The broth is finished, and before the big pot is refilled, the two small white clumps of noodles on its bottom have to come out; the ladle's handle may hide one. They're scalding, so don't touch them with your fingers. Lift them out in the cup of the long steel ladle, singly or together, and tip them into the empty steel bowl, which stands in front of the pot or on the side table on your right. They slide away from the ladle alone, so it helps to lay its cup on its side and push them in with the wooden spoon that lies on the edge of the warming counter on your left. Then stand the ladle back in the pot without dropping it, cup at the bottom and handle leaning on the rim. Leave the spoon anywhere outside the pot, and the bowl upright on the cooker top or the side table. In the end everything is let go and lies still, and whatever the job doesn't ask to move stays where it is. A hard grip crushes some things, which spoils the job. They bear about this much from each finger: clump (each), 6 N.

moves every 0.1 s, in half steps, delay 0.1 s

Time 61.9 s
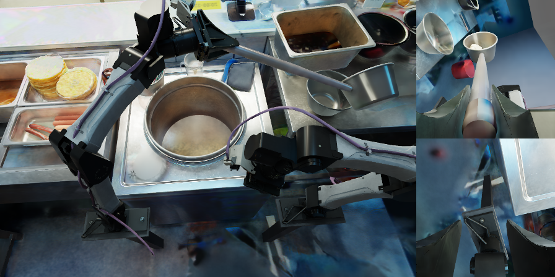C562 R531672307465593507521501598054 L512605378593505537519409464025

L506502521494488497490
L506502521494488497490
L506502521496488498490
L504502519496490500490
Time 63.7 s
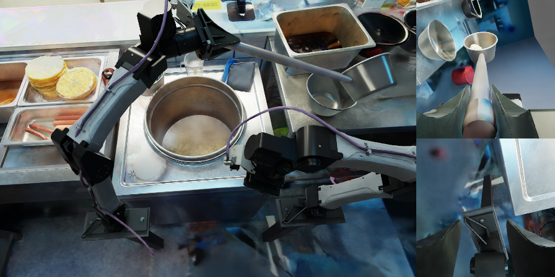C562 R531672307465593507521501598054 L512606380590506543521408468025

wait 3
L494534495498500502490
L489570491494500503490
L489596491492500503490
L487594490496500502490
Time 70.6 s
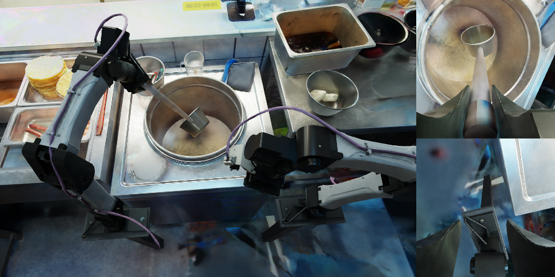C562 R531672307465593507521501598054 L442659391509579561580458543026

L478526516505486527490
L479520510503490523490
L480524500498494520490
L482526496496498518476
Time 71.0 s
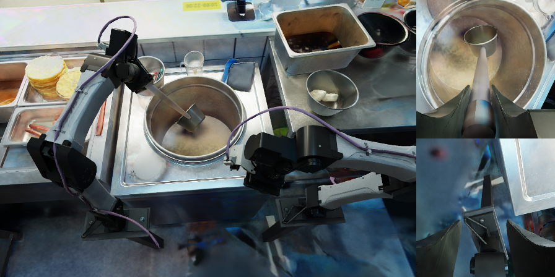C562 R531672307465593507521501598054 L442660393501577563580461546025

L485526494496498518476
L485524494496500518476
L485526494496500518490
L484522496496500516490
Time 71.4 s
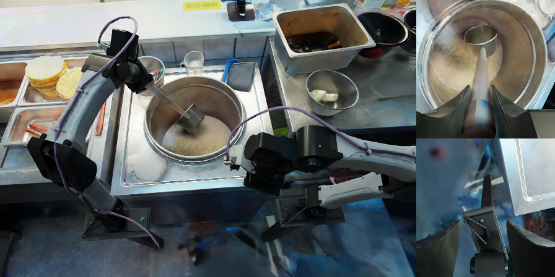C562 R531672307465593507521501598054 L441661393500578563580462547025

L486516496496500514490
L490508499499500508490
L494502497
hold
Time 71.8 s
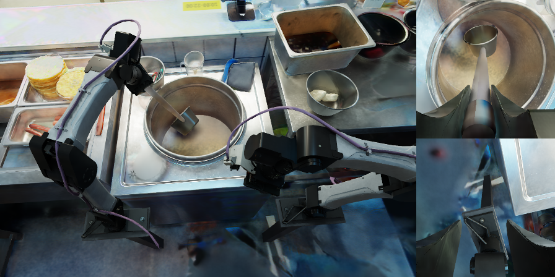C562 R531672307465593507521501598054 L440663393495578562582468548025

hold
L502496500
L502496500
L502496500
L502496500
L502496500
L502496500
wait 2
L483504486502500496490
L465512470505500494490
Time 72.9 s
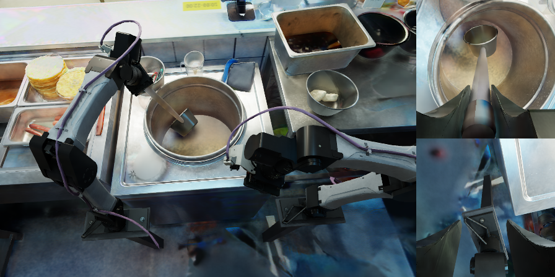C562 R531672307465593507521501598054 L439664393495578562582468547025

L452528466507502491490
L439532469510504487490
L451520486514504487490
L468510494511506489490
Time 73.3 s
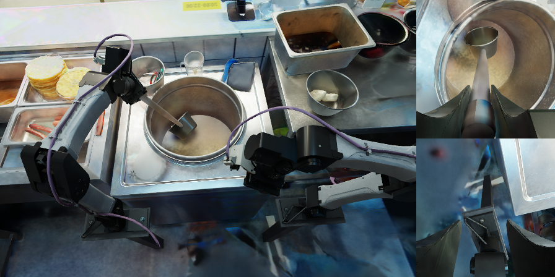C562 R531672307465593507521501598054 L432671390497577564581464547025

L489504495507508493490
L499502494505508493490
L501500490505506494490
L499500490505502494490
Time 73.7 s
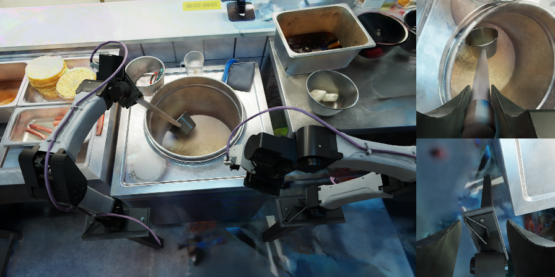C562 R531672307465593507521501598054 L430675390500576565581461544025

L510504467510508501490
L522506446515514506490
L537508422524522515490
L551510411530528520490
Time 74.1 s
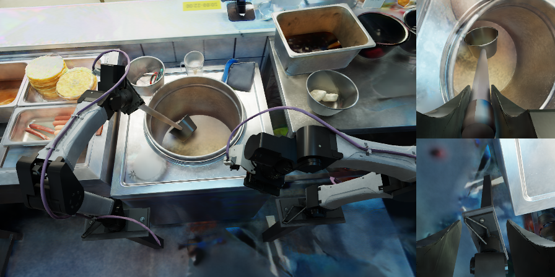C562 R531672307465593507521501598054 L432679385502572569583461539025

L553516409531526524490
L544520414531522528490
L539528420531518532490
L535532425530512534490
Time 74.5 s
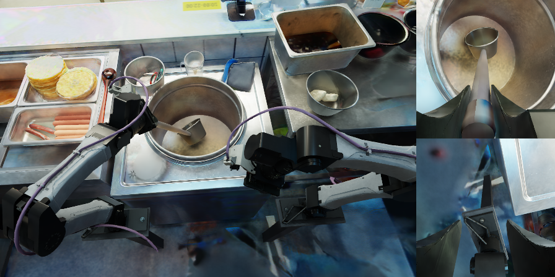C562 R531672307465593507521501598054 L445681369511559580592464514025

L536546432526508539490
L535560440523504545490
L540574450524502553490
L541588458523500559490
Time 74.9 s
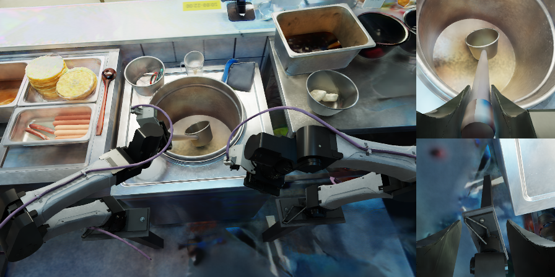C562 R531672307465593507521501598054 L459686357516547587597476495025

L537580472523496559490
L528568483524494555490
L503558492523492549490
L485554494521490547490
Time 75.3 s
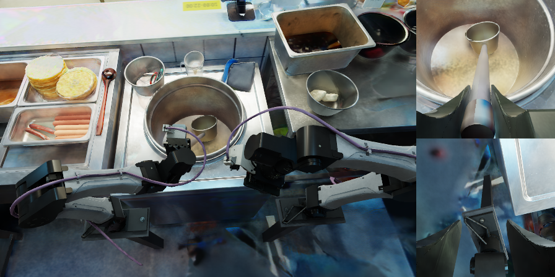C562 R531672307465593507521501598054 L474695351515538591599493487024

L468554496519488540490
L456560495520488537490
L454548499521488531490
L458534501521488525490
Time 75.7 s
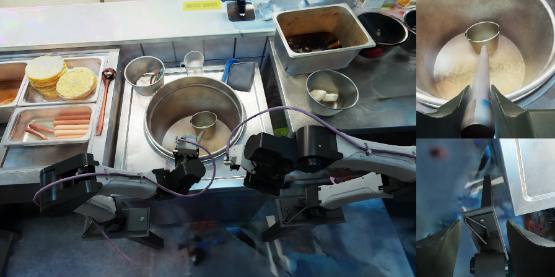C562 R531672307465593507521501598054 L477701350513530595599501486024

L460522501515488524490
L460520499509488525490
L458518501505488525490
L457518503503488523490
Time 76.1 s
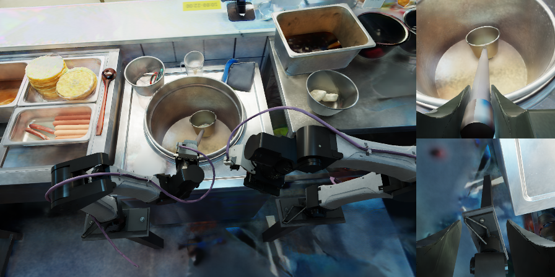C562 R531672307465593507521501598054 L477702350512524596599503487024

L459518503504488521490
L459516503504488521490
L462516502504488521490
L470512501502492516490
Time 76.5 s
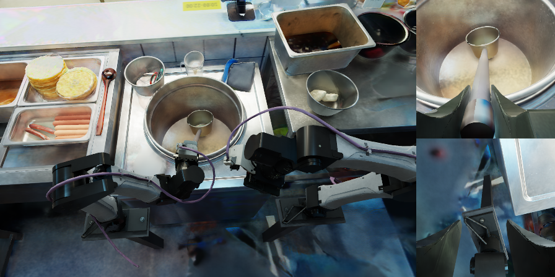C562 R531672307465593507521501598054 L475703350509523597599506489024

L480510500501496510490
L488512499499498506490
L492512497
L494512497
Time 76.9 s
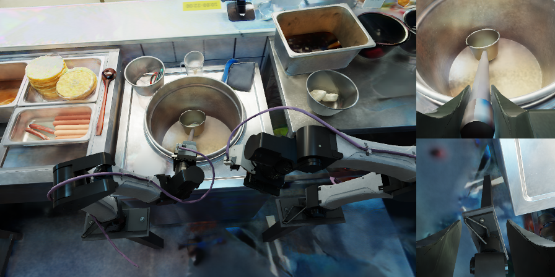C562 R531672307465593507521501598054 L473703351505521598599510493024

L496512498
L496512498
L496512498
L498512498
L498512496
L498512496
L498512496
L498512496
L498512496
L498512496498504504517
L498510496498504504517
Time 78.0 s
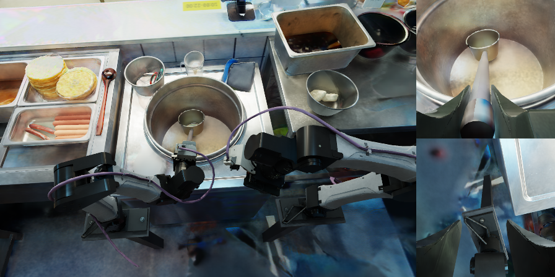C562 R531672307465593507521501598054 L472703351504521598599510494025

L510478497499504494516
L538428502505504474500
L549394498506504466505
L559368491507504460505
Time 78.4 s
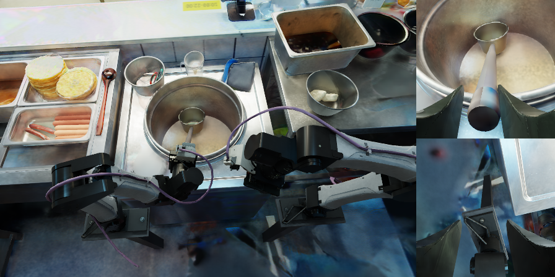C562 R531672307465593507521501598054 L469703350502523597598518494042

L555364478506502462507
L548370469504502464500
L540388464504500468507
L539400462501498470505
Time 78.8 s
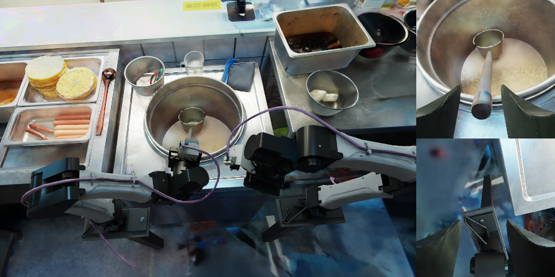C562 R531672307465593507521501598054 L472690345504523597598520492050

L524428465501498474505
L512452469501498474500
L510464481501498470500
L521460492502498466500
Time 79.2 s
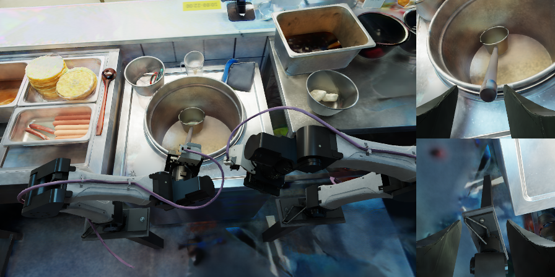C562 R531672307465593507521501598054 L471685339502524597596527491056

L525458497502498466500
L522460499501498472500
L524460499501500472500
L526460499501500472500
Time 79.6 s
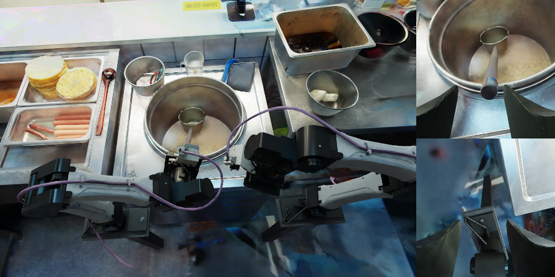C562 R531672307465593507521501598054 L471685339502524597597523492056

L520466498501500478500
L512480499500500486500
L506494499
hold
